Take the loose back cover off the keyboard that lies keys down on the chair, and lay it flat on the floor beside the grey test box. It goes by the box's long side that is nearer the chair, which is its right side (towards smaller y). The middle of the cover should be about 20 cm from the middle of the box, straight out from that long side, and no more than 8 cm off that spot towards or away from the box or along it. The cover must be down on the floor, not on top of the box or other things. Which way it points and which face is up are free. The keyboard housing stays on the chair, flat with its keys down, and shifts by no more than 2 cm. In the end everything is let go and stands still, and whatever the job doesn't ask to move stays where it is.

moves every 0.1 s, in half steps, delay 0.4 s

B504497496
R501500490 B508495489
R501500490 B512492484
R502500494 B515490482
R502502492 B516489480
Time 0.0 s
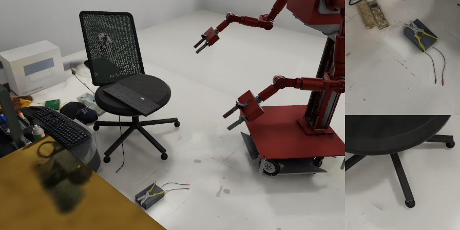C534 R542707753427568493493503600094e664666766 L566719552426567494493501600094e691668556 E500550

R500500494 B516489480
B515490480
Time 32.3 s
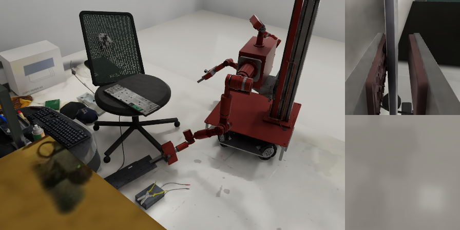C534 R565828872435568533547502588094e676786817 L465850621412523458479403490012e575786628 E527550

L500506500
L502512500502500496517
L502520502502500494515
L502522502502500494521
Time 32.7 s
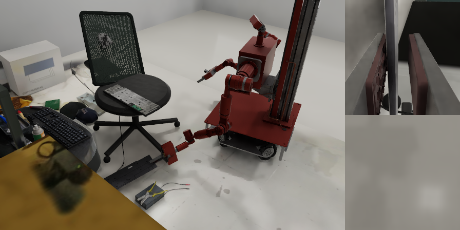C534 R565828872435568533547502588094e676786817 L465850621412523458479403490014e575786628 E527550

L502522500504500494516
L500524500504500494521
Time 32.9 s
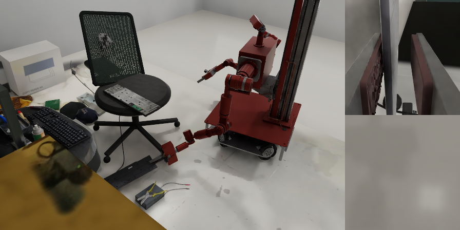C534 R565828872435568533547502588094e676786817 L465850621412524458479403489026e575786629 E527550

L500524500502500494516
L498522498502500494521
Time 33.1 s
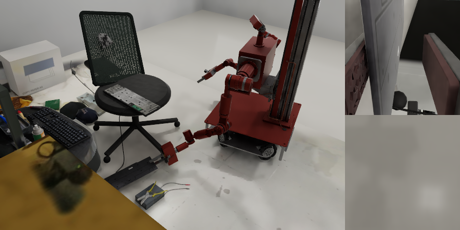C534 R565828872435568533547502588094e676786817 L465853621413526458476404489041e574786629 E527550

L498524498504500494515
L498520498504500494516
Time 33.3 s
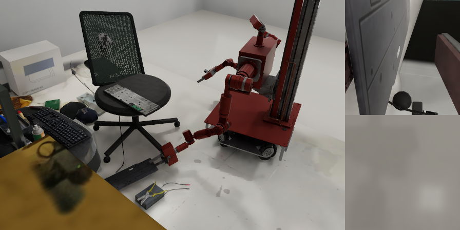C534 R565828872435568533547502588094e676786817 L465855622413529459474404488057e574786629 E527550

L498518498502500494512
L498514498502500496508
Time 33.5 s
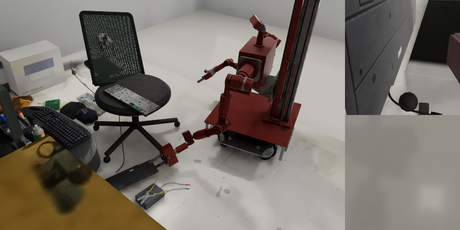C534 R565828872435568533547502588094e676786817 L465858622414531459472405487073e572785630 E527550

L498508498
L500504498
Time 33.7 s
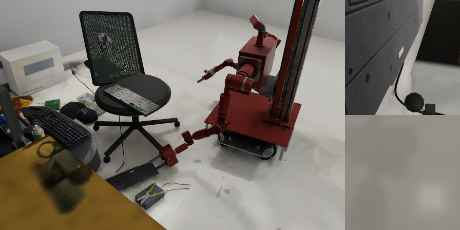C534 R565828872435568533547502588094e676786817 L465860622415534460470406485085e572785630 E527550

hold
hold
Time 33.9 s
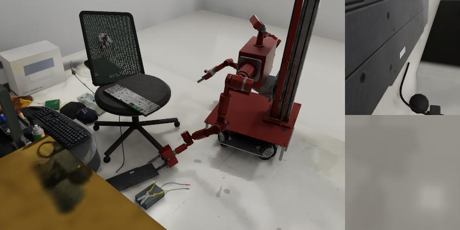C534 R565828872435568533547502588094e676786817 L465861622415535460468406485091e571785630 E527550

hold
L504502500502500496500
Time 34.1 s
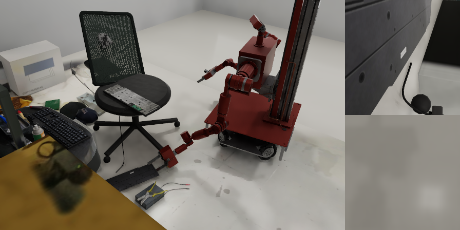C534 R565828872435568533547502588094e676786817 L465862621415536460468407484092e571785630 E527550

L508502502502500494500
L514504506506498490500
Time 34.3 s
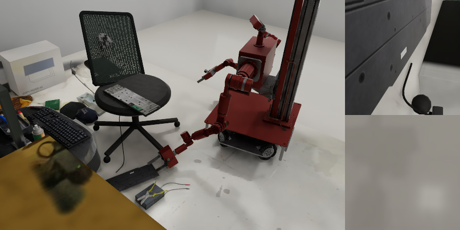C534 R565828872435568533547502588094e676786817 L465862621415536460468407484092e571785630 E527550

L522508509508498484500
L524506509509500482500
L526508509509500482500
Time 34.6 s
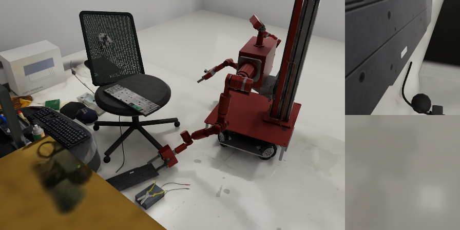C534 R565828872435568533547502588094e676786817 L464861622416537461467407484092e572785630 E527550

L528502511509498480500
L532496513509498480500
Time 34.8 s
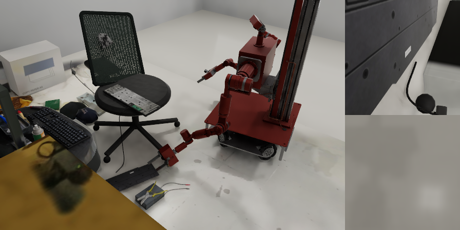C534 R565828872435568533547502588094e676786817 L466862623418542461463409482092e574786628 E527550

L526464511508500490500
L522438507
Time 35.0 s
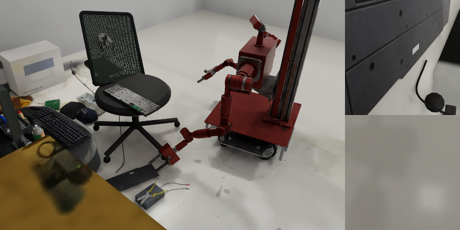C534 R565828872435568533547502588094e676786817 L469862624422550463455413478093e578786625 E527550

L520436505
L520446505
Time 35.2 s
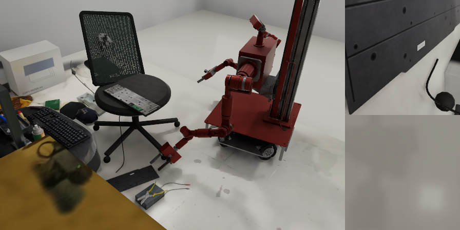C534 R565828872435568533547502588094e676786817 L472861626426557465448418475093e581786622 E527550

L512464504e520502501
L508480502e512502506
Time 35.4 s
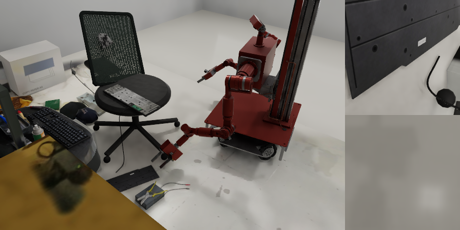C534 R565828872435568533547502588094e676786817 L474854627426558466448419474093e584786619 E527550

L504492502
hold
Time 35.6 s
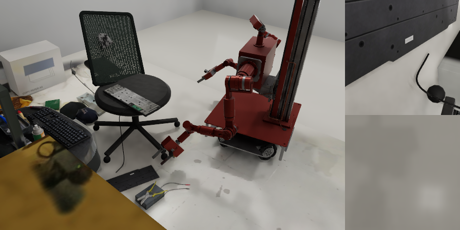C534 R565828872435568533547502588094e676786817 L476850627426558465448419474093e586786618 E527550

hold
hold
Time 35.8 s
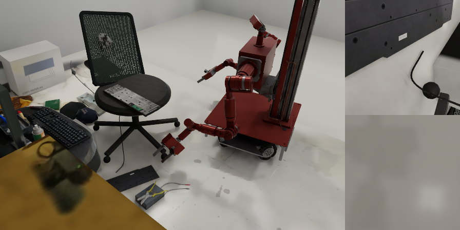C534 R565828872435568533547502588094e676786817 L477846628426558465448419474093e587786618 E527550

hold
hold
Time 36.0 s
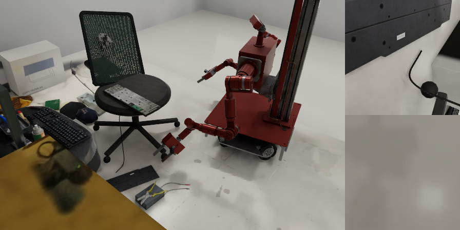C534 R565828872435568533547502588094e676786817 L477845628426558465448419474093e588787618 E527550

hold
hold
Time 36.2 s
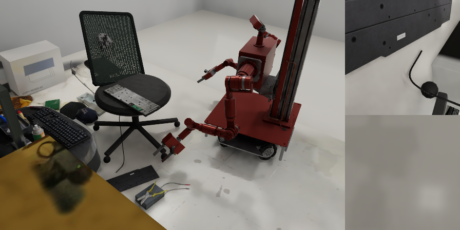C534 R565828872435568533547502588094e676786817 L477845628426558465448419474093e588787618 E527550

hold
hold
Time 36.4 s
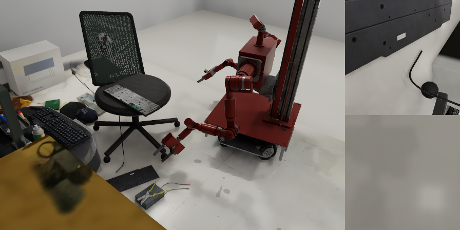C534 R565828872435568533547502588094e676786817 L477845628426558465448419474093e588787618 E527550

hold
hold
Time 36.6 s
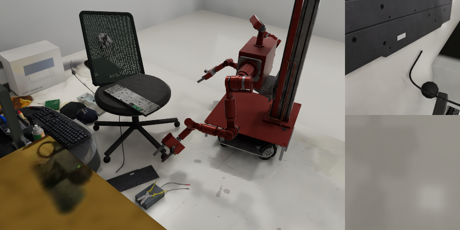C534 R565828872435568533547502588094e676786817 L477845628426558465448419474093e588787618 E527550

hold
hold
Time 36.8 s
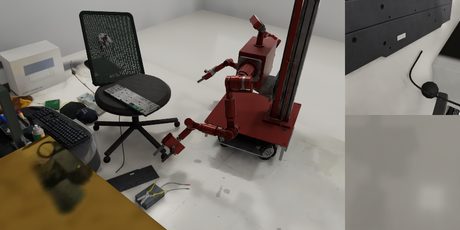C534 R565828872435568533547502588094e676786817 L477845628426558465448419474093e588787618 E527550

done
